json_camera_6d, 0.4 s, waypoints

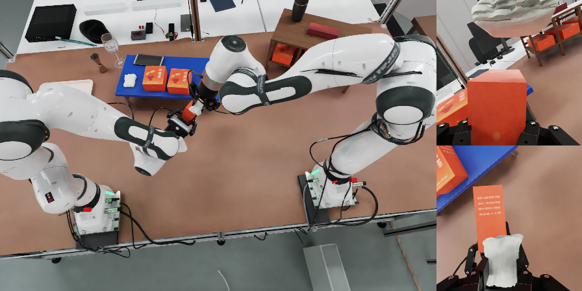R -78 -155 991, -34 37 86, 78 62 4, 37. L -123 -148 1103, 44 -69 57, 78 61 15, 50. Camera 1136, -2 -43 -90
{"right": {"position": [-0.078, -0.155, 0.991], "rotation": [0.522, -0.691, 0.501, 0.782, 0.622, 0.043], "gripper": 0.037}, "left": {"position": [-0.123, -0.148, 1.103], "rotation": [0.454, -0.382, -0.805, 0.777, 0.611, 0.148], "gripper": 0.050}}

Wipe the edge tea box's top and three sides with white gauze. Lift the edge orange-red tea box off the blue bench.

{"right": {"position": [-0.097, -0.162, 1.009], "rotation": [0.513, -0.715, 0.474, 0.786, 0.614, 0.076], "gripper": 0.000}, "left": {"position": [-0.123, -0.138, 1.098], "rotation": [0.402, -0.423, -0.812, 0.786, 0.615, 0.069], "gripper": 0.011}}
